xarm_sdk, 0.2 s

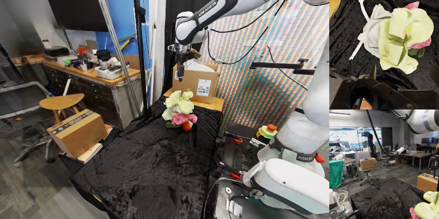R 585 -180 327, -1 0 -100, -50 86 0, 88. Camera 283 538 616, 41 -71 -57, -86 -51 2
arm.set_servo_cartesian([584.9, -179.8, 327.0, -179.9, -0.4, -149.8])
arm.set_gripper_position(848)

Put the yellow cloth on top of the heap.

arm.set_servo_cartesian([582.8, -180.0, 327.1, -180.0, -0.2, -149.6])
arm.set_gripper_position(849)
